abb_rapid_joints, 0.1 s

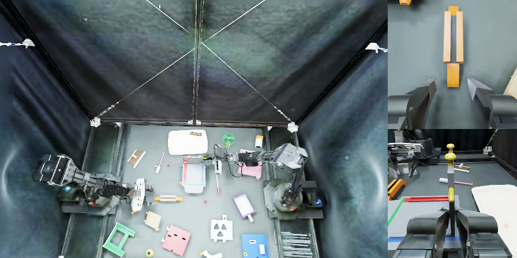R joints -39 19 45 -48 -52 22, 173 -38 85, 0 94 -33, 100 -1 -3, 6. L joints -5 -13 68 -146 -7 -39, -11 196 33, 1 -49 -87, -100 -2 0, 43. Camera -212 12 1254, 44 -1 -90, 2 -100 2
T_ROB_R: MoveAbsJ [-38.6,18.6,45.2,-48.0,-52.4,22.0], vmax, fine, tool0;
T_ROB_R: g_MoveTo 6.0;
T_ROB_L: MoveAbsJ [-4.9,-13.2,68.3,-146.1,-7.0,-39.1], vmax, fine, tool0;
T_ROB_L: g_MoveTo 42.7;

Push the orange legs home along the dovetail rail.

T_ROB_R: MoveAbsJ [-38.6,18.9,45.6,-48.7,-51.3,22.4], vmax, fine, tool0;
T_ROB_R: g_MoveTo 0.0;
T_ROB_L: MoveAbsJ [-4.8,-10.9,68.1,-131.5,-5.1,-52.9], vmax, fine, tool0;
T_ROB_L: g_MoveTo 44.2;
